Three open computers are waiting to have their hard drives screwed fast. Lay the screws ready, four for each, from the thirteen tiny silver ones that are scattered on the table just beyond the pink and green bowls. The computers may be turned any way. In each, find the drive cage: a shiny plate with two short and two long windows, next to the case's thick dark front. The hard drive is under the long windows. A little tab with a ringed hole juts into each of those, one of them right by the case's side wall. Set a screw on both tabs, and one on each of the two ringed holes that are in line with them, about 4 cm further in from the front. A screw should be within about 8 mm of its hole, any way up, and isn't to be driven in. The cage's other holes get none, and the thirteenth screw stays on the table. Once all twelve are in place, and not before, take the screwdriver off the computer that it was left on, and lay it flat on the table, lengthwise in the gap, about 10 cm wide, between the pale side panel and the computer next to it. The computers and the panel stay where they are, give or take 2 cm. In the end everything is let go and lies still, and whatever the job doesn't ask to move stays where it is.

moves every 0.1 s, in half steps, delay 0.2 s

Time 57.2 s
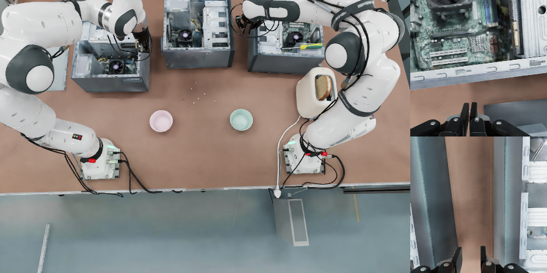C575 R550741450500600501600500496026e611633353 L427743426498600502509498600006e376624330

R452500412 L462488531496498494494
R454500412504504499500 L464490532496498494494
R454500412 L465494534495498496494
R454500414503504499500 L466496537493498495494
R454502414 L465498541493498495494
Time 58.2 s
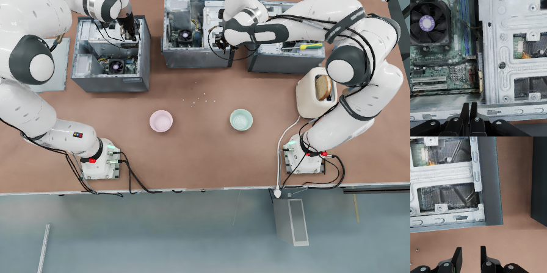C575 R527743423500600499600500496026e606630345 L411740440498600502503498600006e374626335

R467562438504502499500 L464496543495500496494
R463568443 L463496544495500496494
R459572446 L462498544495500496494
R459574448 L462498544495498496494
R457572447505500498500 L462498544495498496494
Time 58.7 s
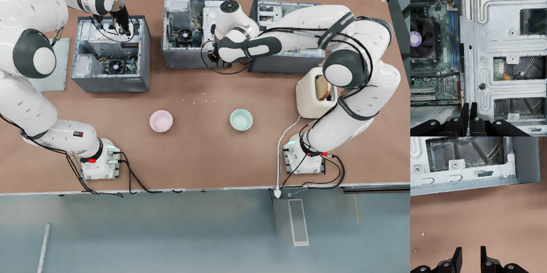C575 R518753409499600498600501495026e602631344 L402739449498600502500498600006e372628340

R458572445505500498500 L462498544
R458570445507500498500 L461496546498500495494
R457568447507500498500 L461500546
R456568444506500500500 L460502543497500497494
R458568450 L469516536495500496494
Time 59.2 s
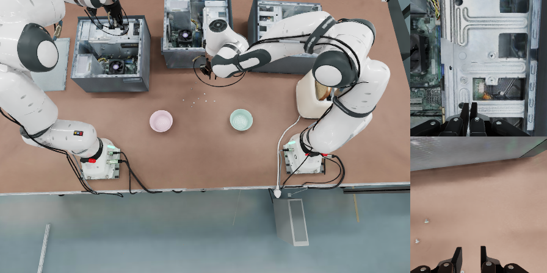C575 R509766398500600497600500494026e596635347 L394739457498600502497498600006e371631345

R462564457 L478526528495500496494
R471554469 L486528521495502496494
R479550482506500500500 L494530513497502497494
R485544495506500500500 L499526510
R489540502506500500500 L499522508
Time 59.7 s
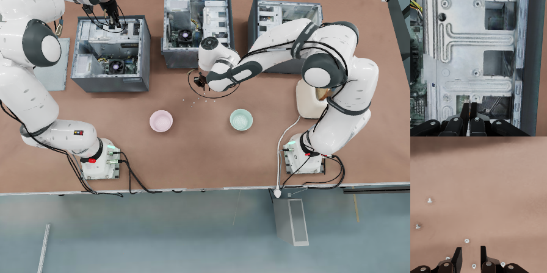C575 R503776389500600497600500494026e590640349 L389743461498600500495500600006e370634350

R490538505506498500500 L499518508
R490532503506498500500 L498514506
R490530503506500500500 L498512506
R491522501506500500500 L496510505
R492516504508500501500 L497506503
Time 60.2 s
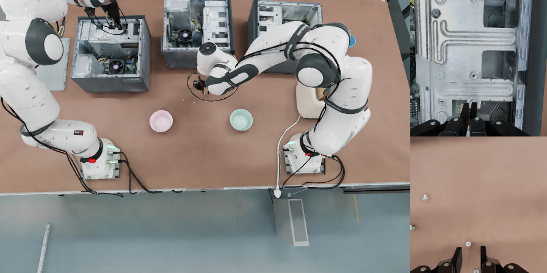C575 R502782388500600496600500495026e587643351 L389747462498600500495500600006e370635352

R494510504508498501500 L497504503
R494508504508498501500 L497502503
R496506505506500500500
R496510505506500500500 L499504504
R497514503 L499508502
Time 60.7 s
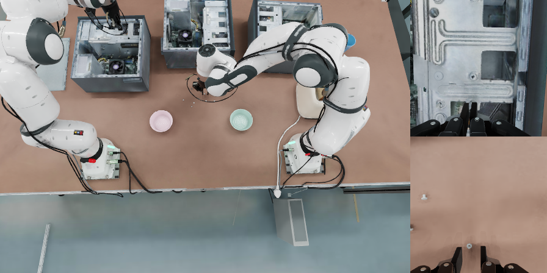C575 R501783388500600497600500494026e586644351 L389748462498600500495500600006e370636353

R498516499 L499512502
R498516499 L500514500
R497512501 L500512500
R497508501 L501508498
R499504502
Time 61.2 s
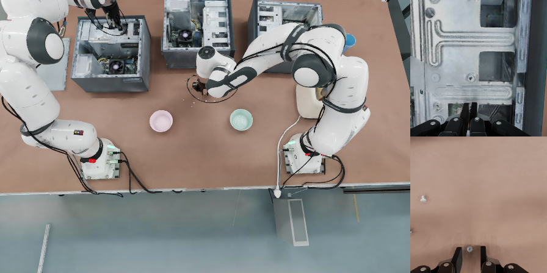C575 R501786388500600498600500494026e585644352 L389750463499600500496500600006e370636353

hold
hold
hold
hold
hold
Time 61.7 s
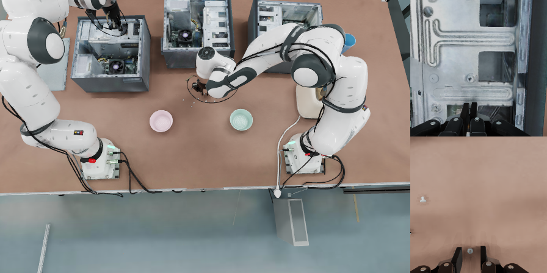C575 R501786388500600499600500494026e585645352 L389750463499600500496500600006e370636354

hold
L503500497
L505498498
L505498498
L505498498
L503498497
hold
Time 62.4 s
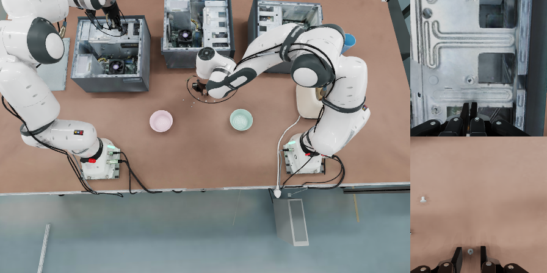C575 R501786388500600499600500495026e585645352 L388750463499600500496500600006e370636354

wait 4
R498502495
R497502490
R497502490
R498502493
R499502496
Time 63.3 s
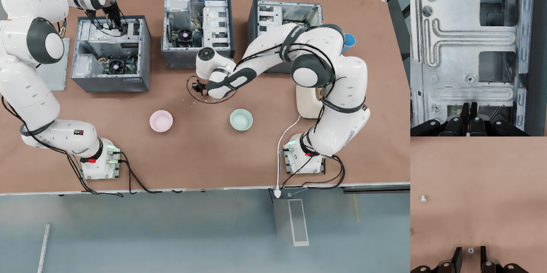C575 R501786388500600499600500494026e585645352 L389750463500600500496500600006e370636354

hold
hold
hold
hold
hold
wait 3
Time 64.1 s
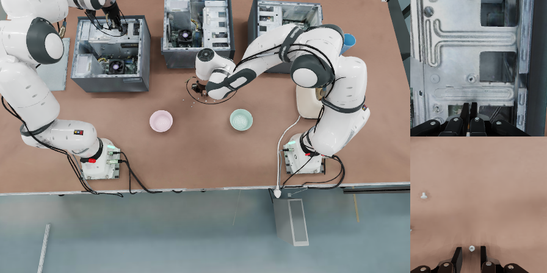C575 R500787387500600499600500495026e585645352 L389750462500600500496500600006e370636353

hold
R500498500502500501474 L499500502500500500520
R500498500502500501474 L499500502500500500520
R502498501502500501476 L499500502500500500520
R502498501500500500491 L499500502500500500510
R502498501500500500495
R502496501500500500495
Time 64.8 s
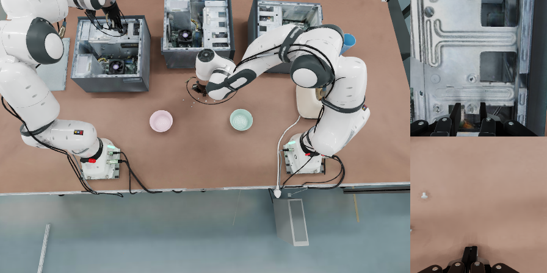C575 R500787387500600500600500495006e585645351 L389750462500600500496500600026e370636353

R502496501500500500495
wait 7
R505470504 L502476501
R509446510 L502452501
R524428523 L512440489
R539420535 L519438475498502499500
R548420540 L530446464
R538444524 L524464466
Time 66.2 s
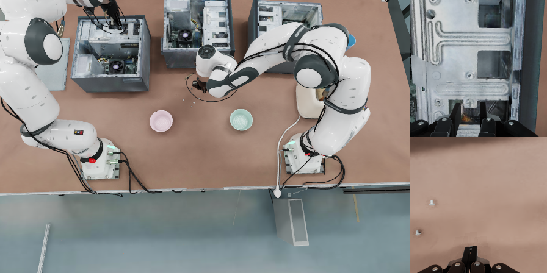C575 R502779392500600503600500494006e588642350 L389744463500600501496499600027e370634351

R537448521494498500495 L527484459497504501500
R537450521494498500495 L532498452
R539444528494498500495 L538504445
R531454519491498501495 L530504455
R532450524491498501495 L531502458499500502500
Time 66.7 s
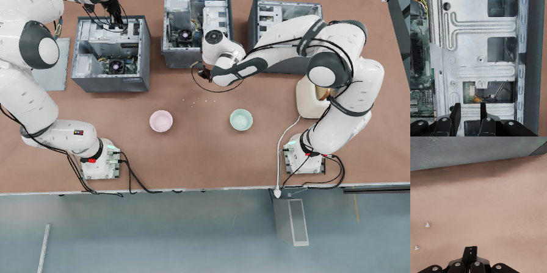C575 R509768401501600505600500494006e595636347 L395739457501600500500500600027e370631346

R533448526491498501495 L532500456
R538440532493498502495 L537502454499498502500
R526452522493498502495 L531500460
R527448526493498502495 L531500460501498503500
R528446529492498504495 L531500458
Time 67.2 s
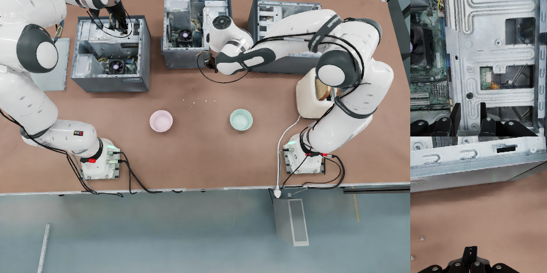C575 R517758410501600505600499494006e600632345 L401740451501600499502501600027e372630343

R532440536492498504495 L535500453502498501500
R522450529492498504495 L529500459
R524448534493498502495 L532500456502498501500
R523448538493496502495 L535500453
R522448541492496504495 L538500452501498503500
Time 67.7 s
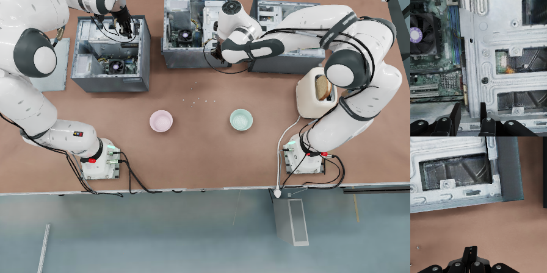C575 R525749417501600506600499493006e605629343 L406740445501600500504500600027e373628339

R529458552492498504495 L547500444501500503500
R534468560492498504495 L553500438
R538480566492498504495 L558500431502500501500
R540488569492498504495 L559500427502500501500
R539494571492498506495 L558500425502502501500
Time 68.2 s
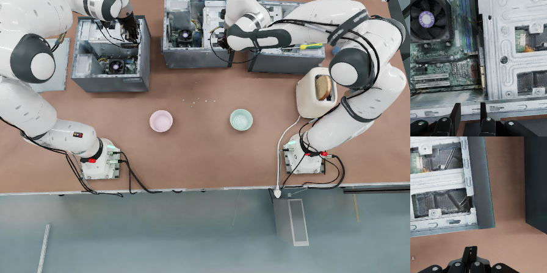C575 R533742428502600507600499494006e608628343 L415741437501600499507501600027e374626335

R537498572492498506495 L557500427
R534502573492496506495 L557502427501500503500
R531506576492496506495 L556504429501500503500
R528508577492496506495 L556514430502500501500
R528510579492498506495 L554522434504500501500
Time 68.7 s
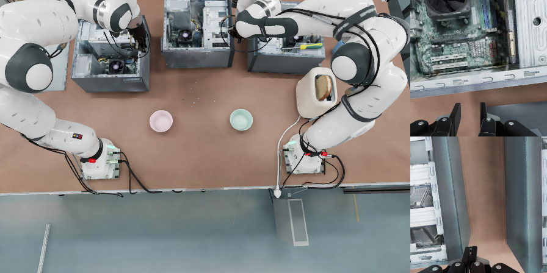C575 R546739441502600508600498494006e611629345 L427742424500600499511501599027e376624329

R529510582492498506495 L551532437502500501500
R528510584492496506495 L549538439
R530510584492496506495 L548540440502500501500
R529510586491496507495 L550544441
R529510586491498507495 L551546444502500501500
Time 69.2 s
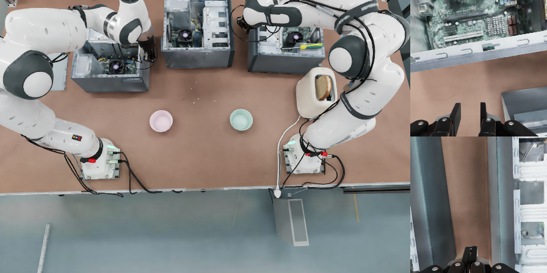C575 R556738454502600508600498494006e612631351 L437748413501600499514501599027e378624327

R529510586491498507495 L553548444502502501500
R529510586494496506495 L554550447
R529512586494496506495 L556554449501502503500
R529512586493496508495 L557558450
R531512587493496508495 L559560453501502503500
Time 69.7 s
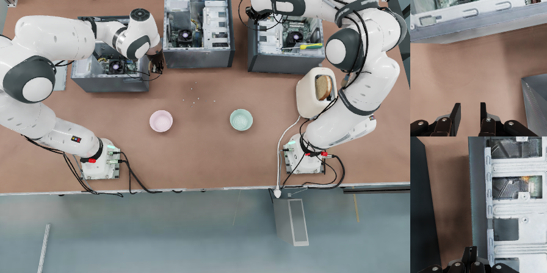C575 R567738468502600509600498494006e614635358 L446755402502600499516500599027e380624326

R531512589493496508495 L558562454501504503500
R531512589493496508495 L558562454
R530514591493496508495 L556562454503504503500
R530514591495496509495 L559562453
R530516591495496509495 L559560451501502503500
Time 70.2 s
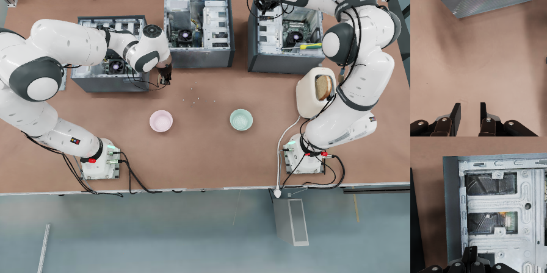C575 R577737481503600509600498494006e615640365 L455763393501600499519500598027e384626329

R532516591495496509495 L560560449501502503500
R529526588495496509495 L556562454501504503500
R523534580495496509495 L552562459
R511538565495496509495 L544554471
R497548546495496509495 L532552486
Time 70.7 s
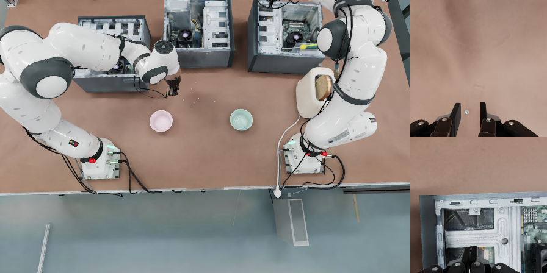C575 R588737496503600509600498494006e617649374 L465773382501600500522500598027e390629333

R488552530495496509495 L524548498
R483552519495496509495 L520546505
R481546517495496509495 L517544506
R481540517497496509495 L518540504
R483538519497496509495 L518536504
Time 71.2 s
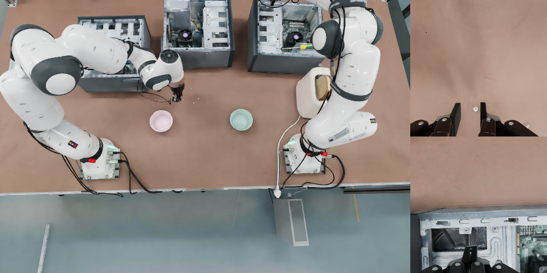C575 R590743500503600508600498493006e617655379 L467780379501600499522501597027e393632337

R483534519499496510495 L516530503
R483528518499496510495 L515524505
R483524518499496508495 L513520506
R484520516499496508495 L513516506
R484520516497496508495 L513516506
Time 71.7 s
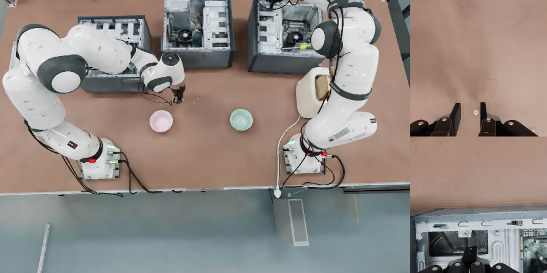C575 R590746500503600508600498494006e617657380 L468783378501600499522501597027e395633339

R484522516497496508495 L513520506
R487524519497498508495 L513524506
R492522518 L511526504
R497516516 L509526503
R497506509 L509522505
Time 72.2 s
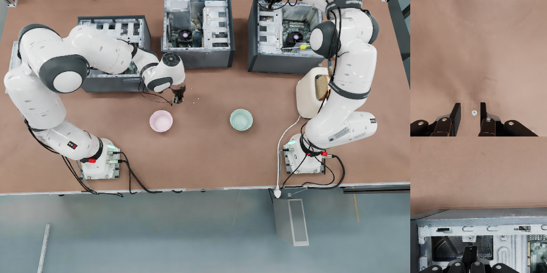C575 R589749502499600507600501495006e617659381 L468784379501600500522500597027e396634339

R498498506 L509516505
R497494501 L509512505
R499494497 L508510503
R499494496 L508510503
R499496496 L506508502
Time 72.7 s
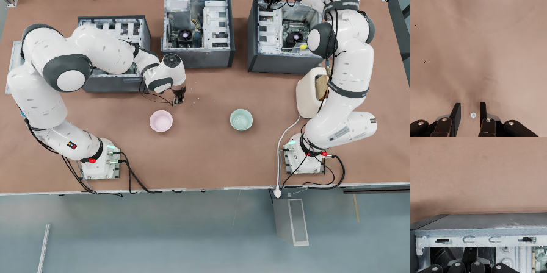C575 R588750504499600508600501495006e617662383 L469785379500600500522500598027e397635340

R499496496 L506508502
L504504501
hold
hold
hold
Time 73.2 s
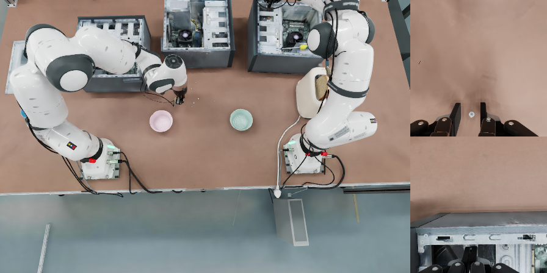C575 R588749503499600507600502495006e617662383 L470787379500600500522500598027e398636341

hold
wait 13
R500500500500500500521 L498498499500502500474
R500500500500500500521 L498498499500502500474
R500500500500500500521 L498498499500502500474
R500500500500500500510 L498498499500502500490
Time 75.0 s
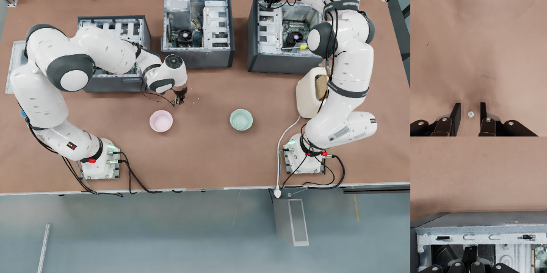C575 R588749503499600507600502495016e617662383 L470787379500600500522500598011e398636341

hold
hold
hold
hold
hold
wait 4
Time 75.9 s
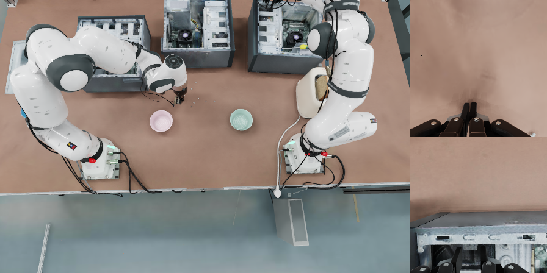C575 R588749503499600507600502495026e617662383 L470787379500600500523500597005e398636341

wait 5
R498472499 L497486501
R499442497 L497474503
R486430474 L490456509
R473430448 L482442515499496502496
R477448445 L483450511
R471470424 L474448521498494499496
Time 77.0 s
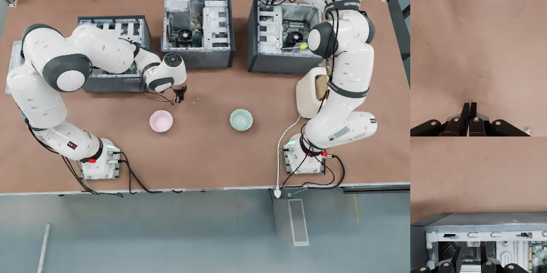C575 R586742503498600508600503496026e617660382 L469782381500600501523499597005e396634339

R469488407 L467450529496494499496
R463498394497504497500 L459448539496494499496
R459500386 L454444548496492501496
R460500384499506497500 L456442548498492499496
R462498383499506497500 L458440547498492499496
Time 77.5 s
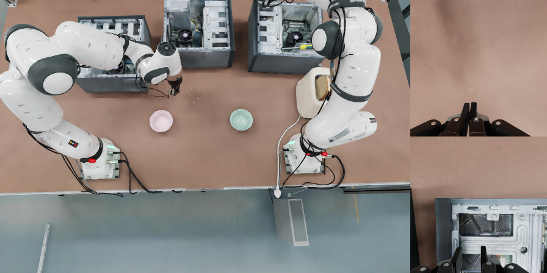C575 R578740493498600506600503498026e615651375 L462773388500600501520499598005e390629335

R467498383499506497500 L461440546496492499496
R468498383501506498500 L463440544496492499496
R470498386501506498500 L464440549496492499496
R470498386501506498500 L467440552496492499496
R470498386501506498500 L466438556496494499496
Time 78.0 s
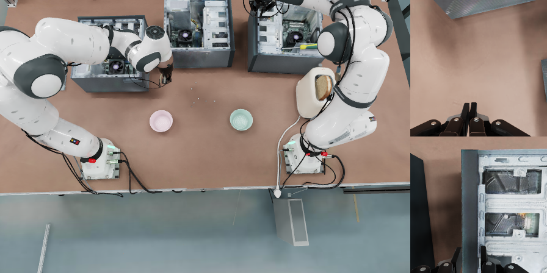C575 R568740476498600504600502498026e613642366 L452762398499600502516499599005e384626330

R469498388503506499500 L468438557497494497496
R469498388503506499500 L468440557497492497496
R471498388503506499500 L470440557497492497496
R473498389503508499500 L470440557495492496496
R473498389503508499500 L472440558495492496496
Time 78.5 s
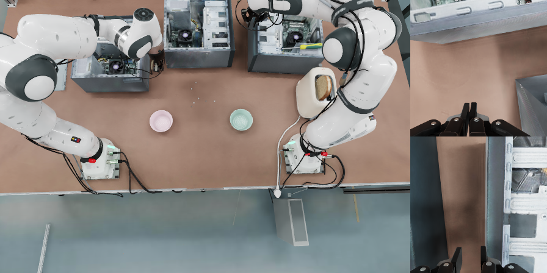C575 R558741460499600503600501498026e612635357 L443751408498600502513498599005e380624327

R474498392503508499500 L475450555495494496496
R474498392503506499500 L479460548495494496496
R474498392503506499500 L482472545496494494496
R474500392502506501500 L482480545496494494496
R475500394502508501500 L482486547496494494496
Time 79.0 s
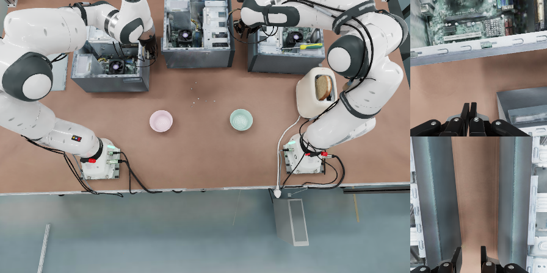C575 R548741444500600502600500498026e611631349 L435743417498600502509498600005e378623326

R477500395502508501500 L481490548495494496496
R478508399503508499500 L483494549495496496496
R478516399503506499500 L484498552495496496496
R480530404504506499500 L485502556495496496496
R483542409504506501500 L484506558495494496496
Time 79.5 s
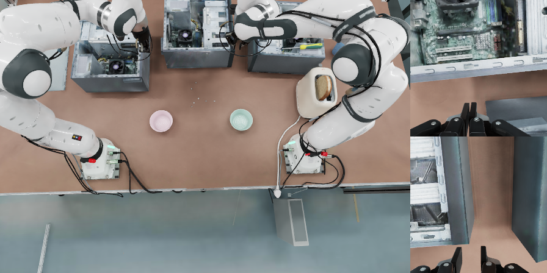C575 R539743427500600501600500498026e610628343 L428739424498600502506498600005e376623327

R486548413504506501500 L485510562495494496496
R489550416503506499500 L484514564493494495496
R488550418503508499500 L484514564493496495496
R486552419503506499500 L483514566493496495496
R483554422504506499500 L483514566495496496496
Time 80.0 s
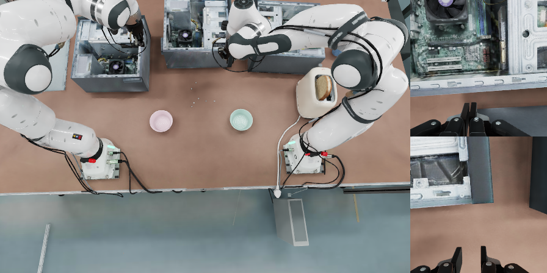C575 R531751413499600500600501498026e608627340 L422738431499600502503498600005e375624330

R482558424504506499500 L484514564495496496496
R481562426505506498500 L484514564494494498496
R481564428505504498500 L484514564494494498496
R482566430505504498500 L482514566494496498496
R481566432505502498500 L481516567494496498496
